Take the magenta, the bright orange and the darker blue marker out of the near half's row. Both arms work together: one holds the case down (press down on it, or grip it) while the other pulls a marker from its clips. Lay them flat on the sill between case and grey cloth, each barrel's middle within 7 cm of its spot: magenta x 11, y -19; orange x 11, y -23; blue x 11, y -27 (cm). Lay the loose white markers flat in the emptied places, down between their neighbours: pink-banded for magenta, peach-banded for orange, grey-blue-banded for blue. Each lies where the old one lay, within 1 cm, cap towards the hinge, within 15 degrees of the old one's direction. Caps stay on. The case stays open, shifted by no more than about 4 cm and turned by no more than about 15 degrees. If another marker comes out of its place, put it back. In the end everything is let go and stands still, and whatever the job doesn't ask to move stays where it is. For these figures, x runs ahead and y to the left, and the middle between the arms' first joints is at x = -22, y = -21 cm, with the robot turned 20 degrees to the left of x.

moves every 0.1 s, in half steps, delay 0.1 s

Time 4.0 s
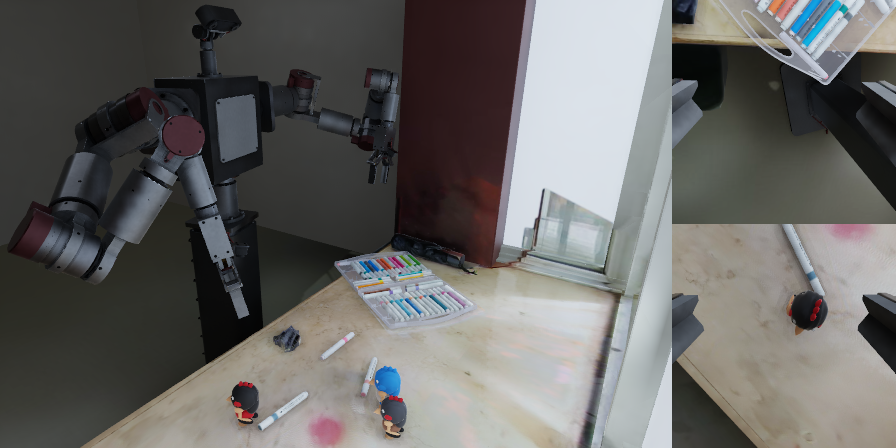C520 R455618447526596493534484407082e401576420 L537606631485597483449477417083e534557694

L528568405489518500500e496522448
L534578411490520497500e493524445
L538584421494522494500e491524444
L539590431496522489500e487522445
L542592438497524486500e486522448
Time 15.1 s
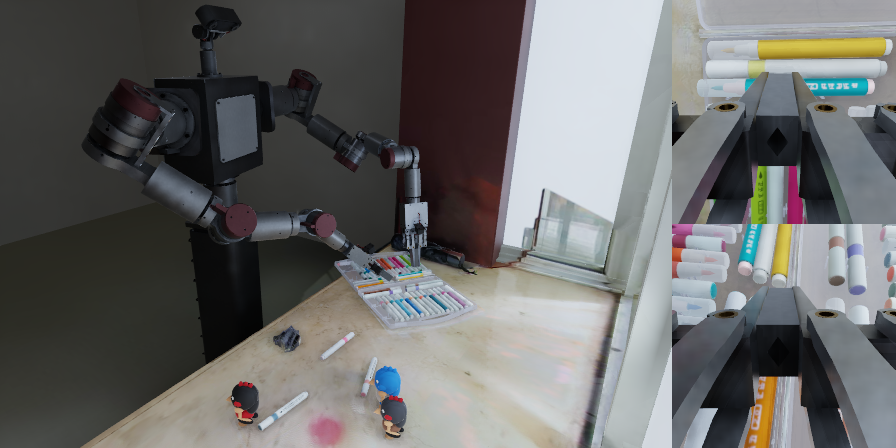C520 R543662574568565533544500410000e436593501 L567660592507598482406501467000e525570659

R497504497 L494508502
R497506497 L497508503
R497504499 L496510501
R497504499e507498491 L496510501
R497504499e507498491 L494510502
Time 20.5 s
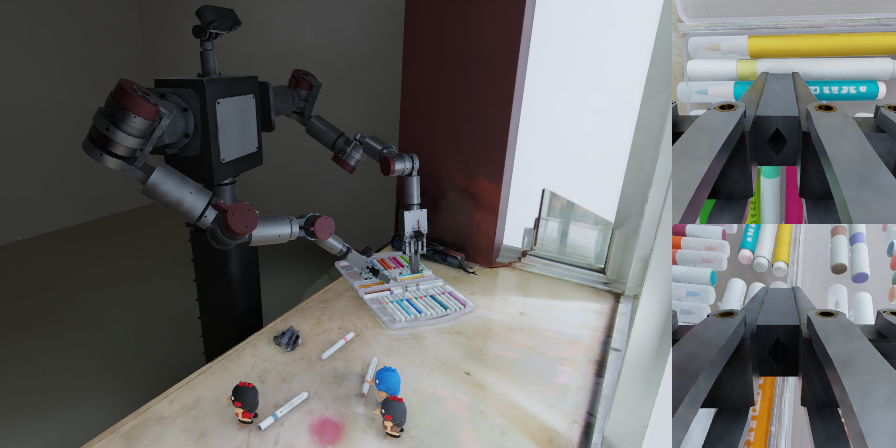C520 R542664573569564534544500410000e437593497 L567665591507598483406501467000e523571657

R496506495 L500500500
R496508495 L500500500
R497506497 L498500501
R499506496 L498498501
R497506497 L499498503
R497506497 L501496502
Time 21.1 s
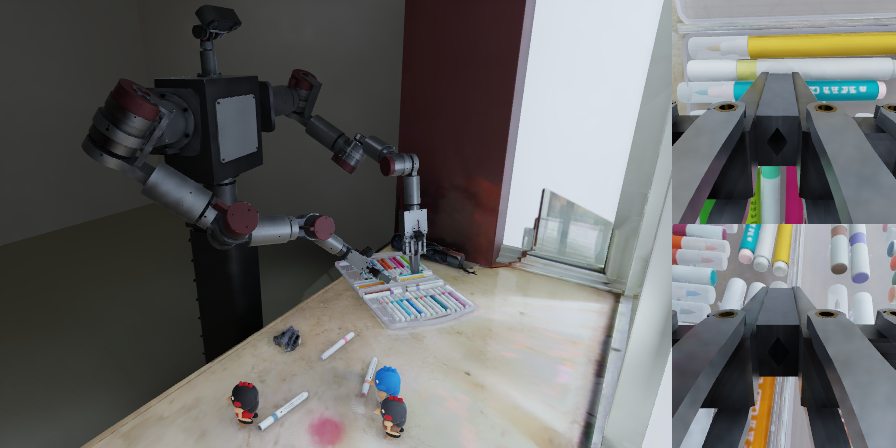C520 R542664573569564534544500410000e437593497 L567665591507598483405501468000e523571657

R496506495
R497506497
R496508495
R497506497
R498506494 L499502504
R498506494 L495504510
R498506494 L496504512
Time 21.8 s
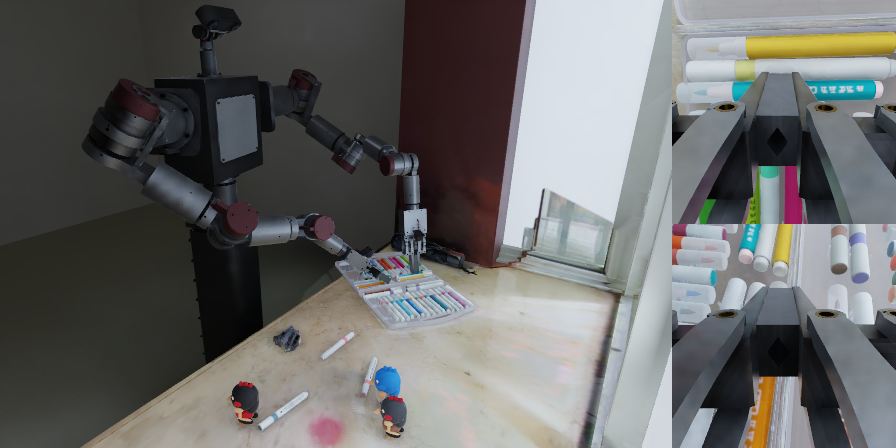C520 R542664573569564534544500410000e437593497 L566665591507598482405501468000e523571658

R498506494 L499504509
R498506494 L499500504
R498506494 L499498504
R498506494 L498496505
R498506494 L498492505
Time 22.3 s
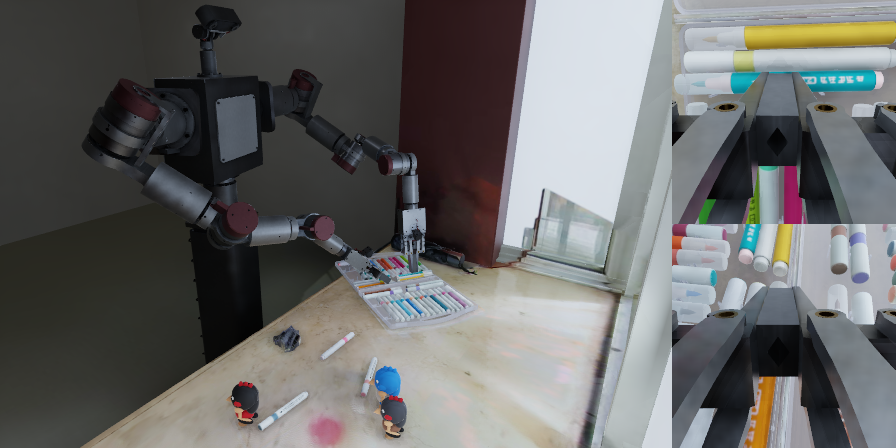C520 R542664573569564534544501410000e437593497 L566665592507598482405501468000e523572660

R498506494 L499492504
R498506494 L499492504
R498506494 L499490504
R496508495 L499490504
R496506495 L501494504
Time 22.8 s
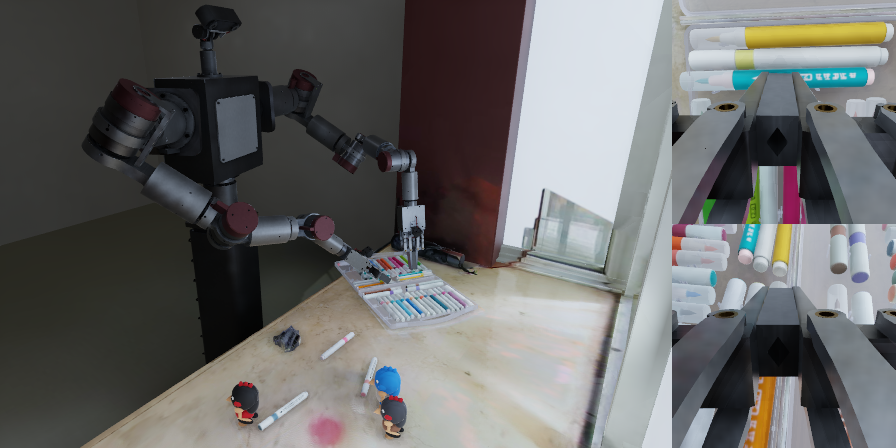C520 R542664573569564534544501410000e437593497 L565662593507598482405501468000e524572662

R498506494
R498508494
R498506494 L502500499
R499506496 L502500495
R498506494 L504500492
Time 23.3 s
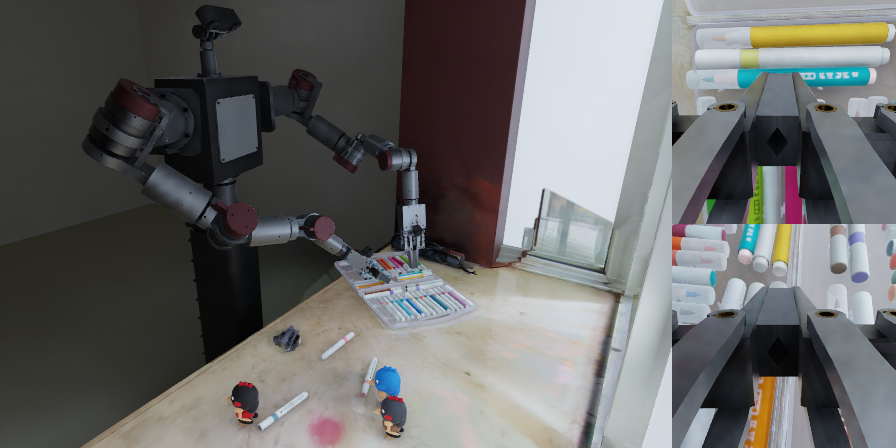C520 R542664573569564534544501410000e437594497 L566662593507598482406501467000e524571662

R498506494 L501500491
R498506494 L501498491
R496506495 L500500494
R498506494 L501496496500500500540
R498506494e508498493 L499496496500500500540
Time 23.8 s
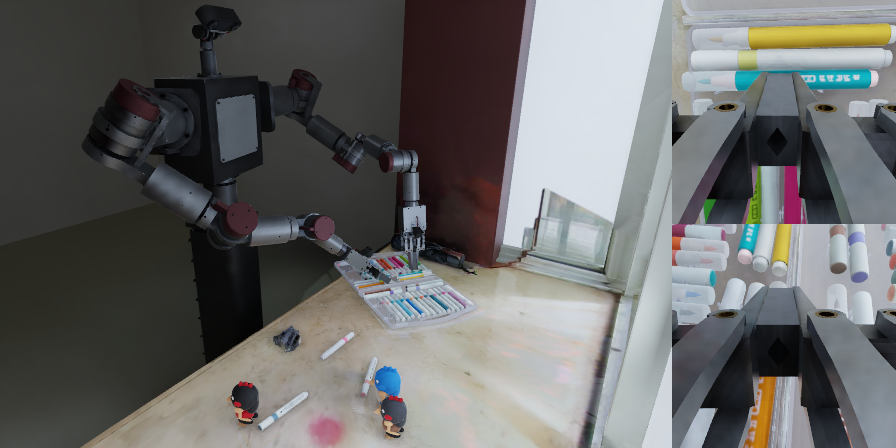C520 R542664573569564534544501410000e437593497 L566663593506598483406500467005e524571660

R498506494e508498493 L499496496500500500531
R500506494 L497496497500500500512
R499506496 L497494497
R499506496 L497496499
R496506495 L499496498
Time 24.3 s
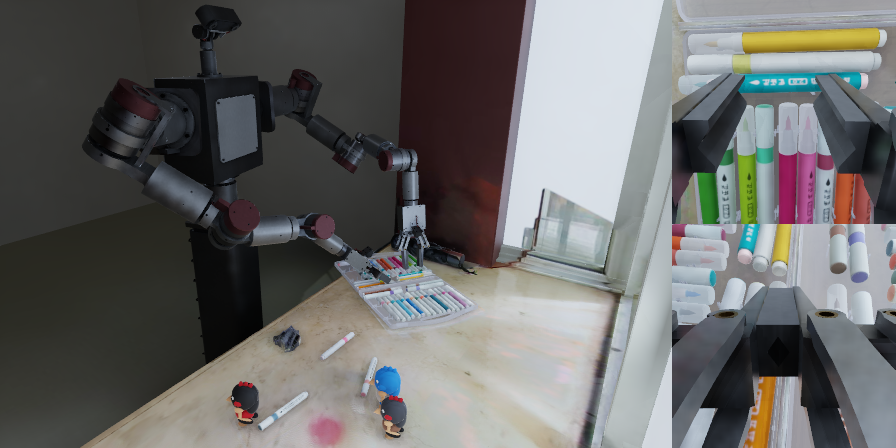C520 R542664573569564534544500410000e438593496 L565662592506598483405500467041e524571659

R496506495 L499496498
R498506494 L497496499
R498506494 L497494499
R497506497 L499496498
R499506496
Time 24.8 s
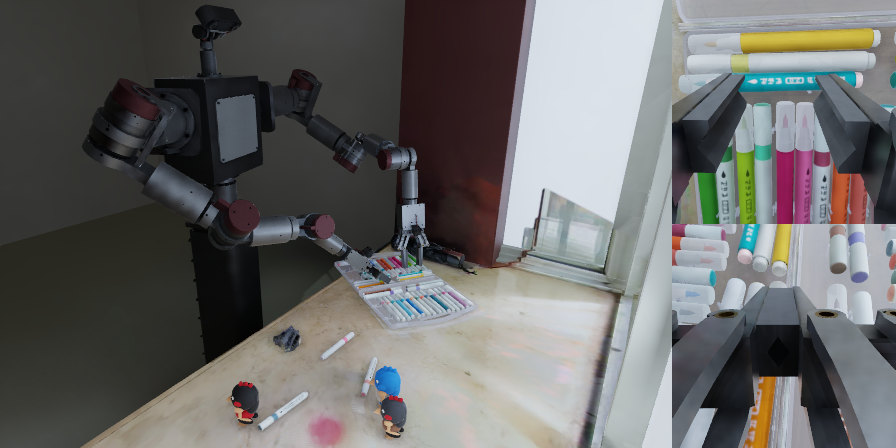C520 R542664573569564534544500410000e438593496 L564661592506598483405500468041e524571661

R498506494
R496506495
R498508494
R498506494
R497506497
R496508495
R497506497
R499506496 L499500503488500496484
R497506497 L498500505478500493484
R496506495 L498506518483500493490
R498506494 L497506516483500493500
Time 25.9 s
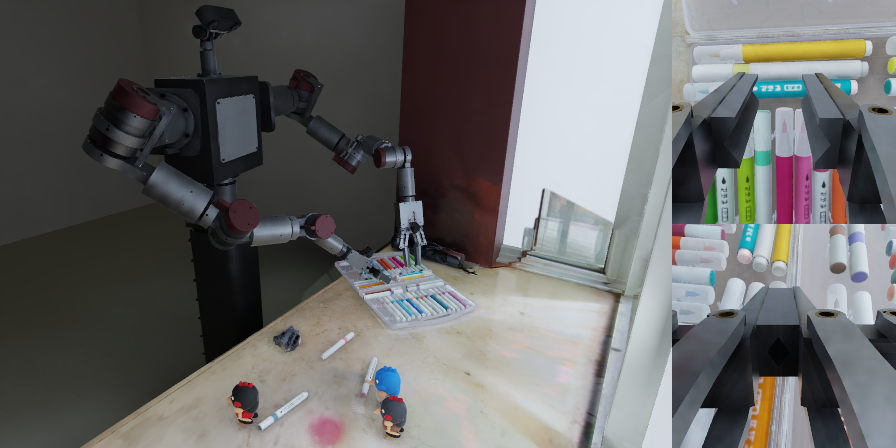C520 R542664573569564534544500410000e438593496 L565659591511595472405501468025e524575671

R496506495 L496504512483500493500
R497506497 L496506514485498495500
R498508494 L498506511486498496500
R497506497 L498504511488500496500
R497506497 L497504510488500496500
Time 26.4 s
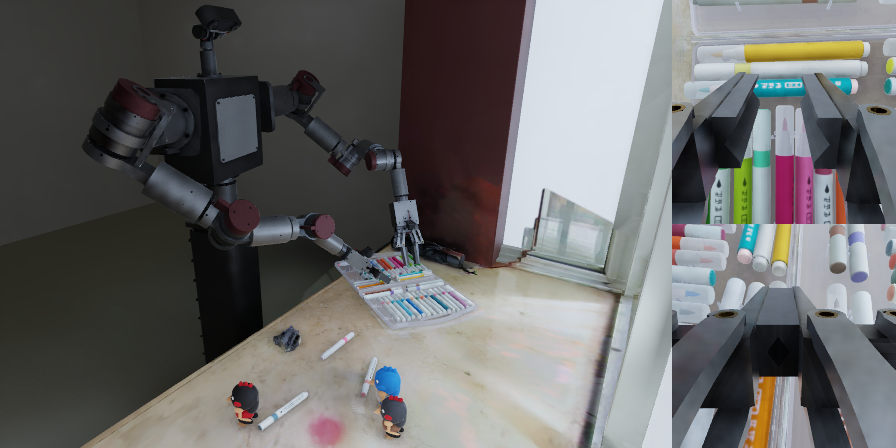C520 R542664573569564534544500410000e438593496 L564659592515590459405501467025e520581685

R499506496 L496504508488500496500
R496506495 L497504510488500496500
R496506495 L496504508488500496500
R498506494 L498504507493498498500
R497506497 L498504507493498498500
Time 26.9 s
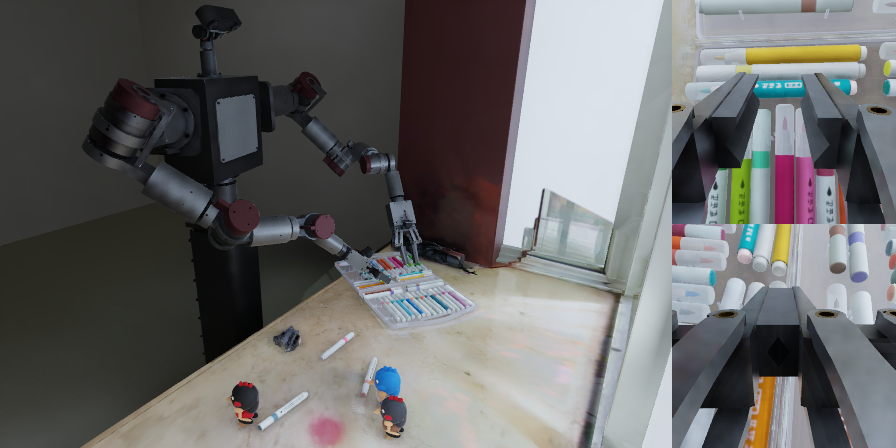C520 R542664573569564534544500410000e438593496 L563659594519584449406501467025e515585696

R497506497 L498500505490500497500
R498506494 L496502508488500496500
R498506494 L496502508488500496500
R497506497 L494506508488500496500
R497508497 L498504505493500498500
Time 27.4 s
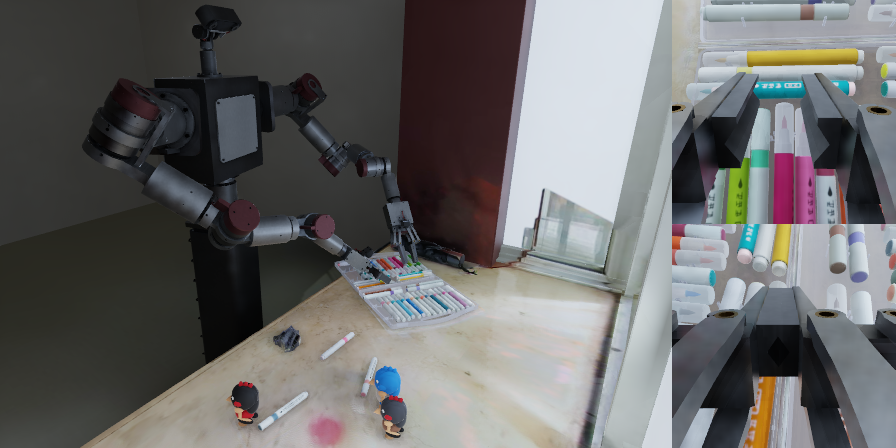C520 R542664573569564534544500410000e438593496 L563658594522577440406501467025e511587702

R498506494 L498506505
R499506496
R496506495
R497506497
R498506494
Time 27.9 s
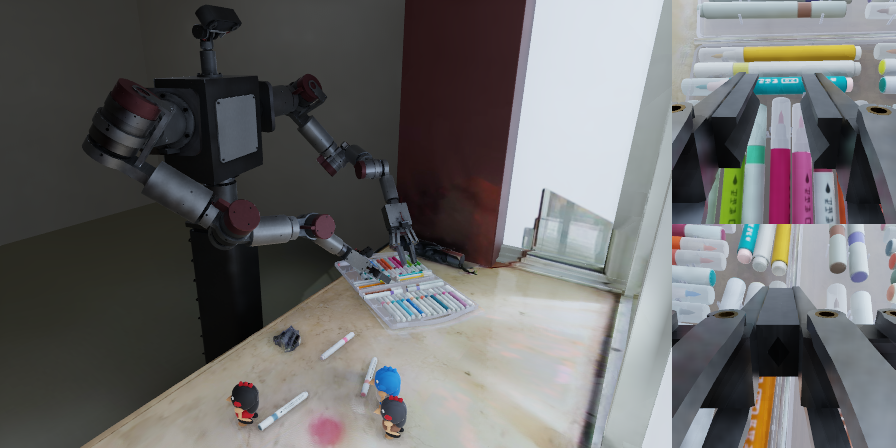C520 R542664573569564534544500410000e438593496 L562659595522576439406500467025e509587704

R496524482
R497508497
R495514491
R498506494
R498506494
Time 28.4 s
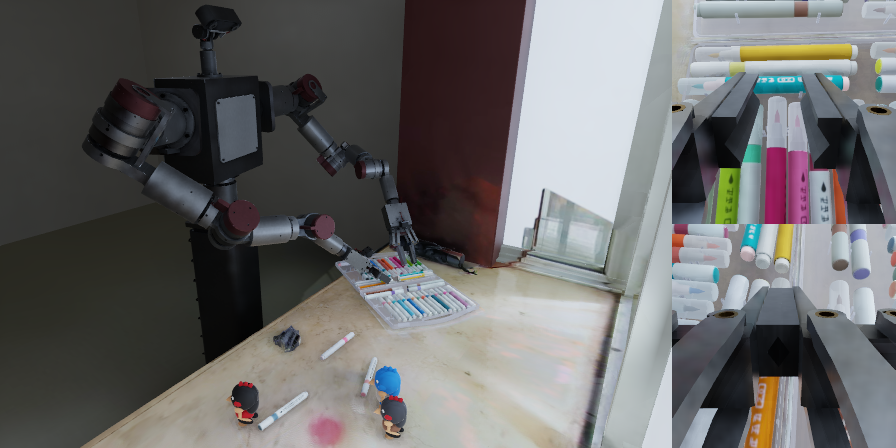C520 R542664573569564534544501410000e438593496 L562659595522576439406500467025e509587704

R498506494
R497506497 L500502500
R498508494 L501502502
R498506494 L499504503
R496506495 L499504503
R498506494 L501504502
R498506494 L501504502
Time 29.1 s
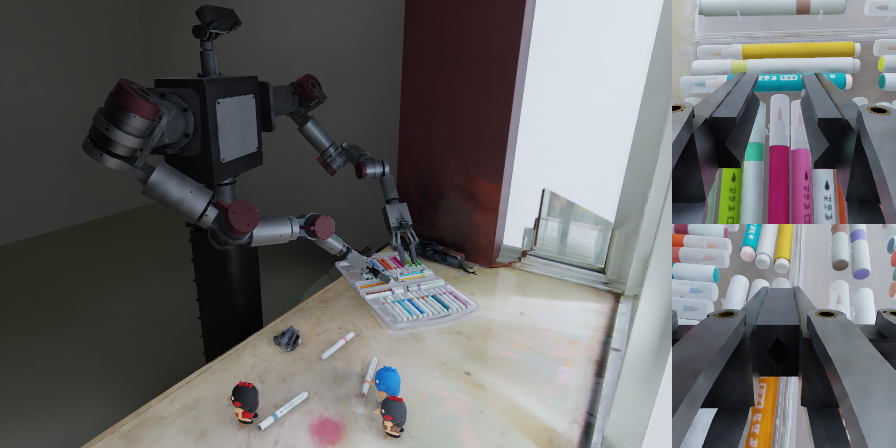C520 R542663573569564534544500410000e438593496 L563660595522576439406501467025e509587704

R497506497 L501504502
R498506494
R498506494 L501504502500498500500
R496508495 L501506502
R499506496 L501506502
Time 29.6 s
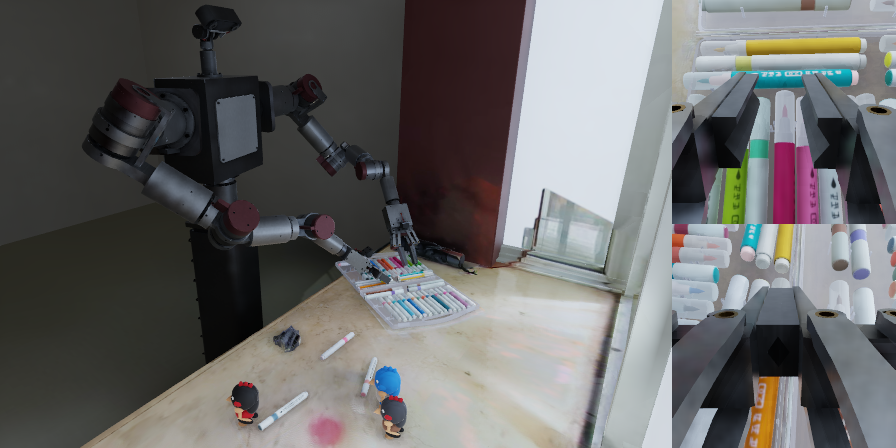C520 R542664573569564534544500410000e438593496 L564661596523576439406501466025e509587704

R499506496
R497506497 L498504501
R498506494 L498506501
R498506494 L500506500
R496506495 L499504498
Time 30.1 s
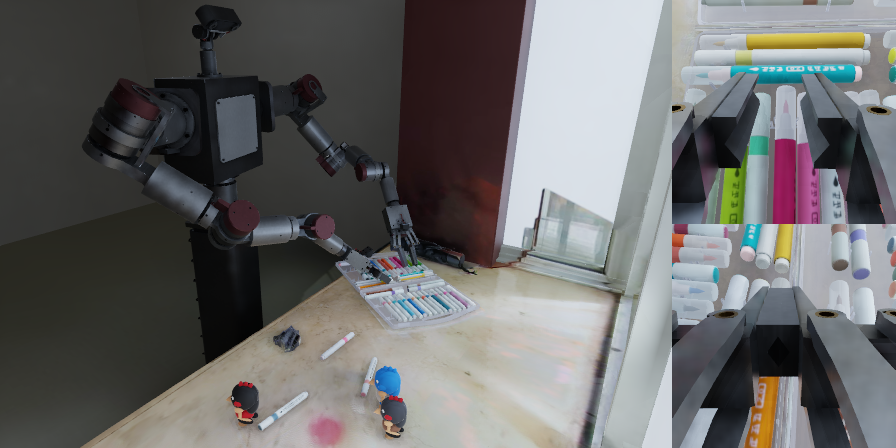C520 R542664573569564534544500410000e438593496 L564662596523576439406501466025e509588704

R496506495 L497504499
R498508494 L500504500
R499506496
R497506497 L500502500
R496506495 L498504501
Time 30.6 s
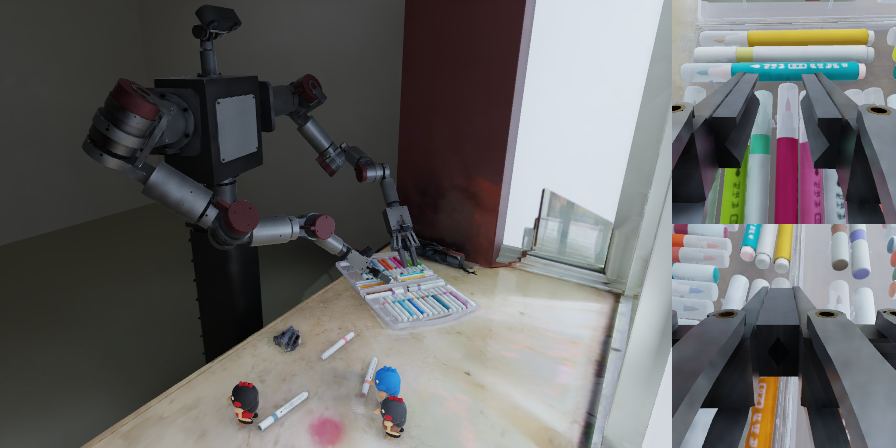C520 R542664573569564534544500410000e438593496 L564663596523576439406501465025e509588704

R498506494 L497504499
R497506497 L500506500
R497506497 L500506500
R498506494 L500504500
R497506497
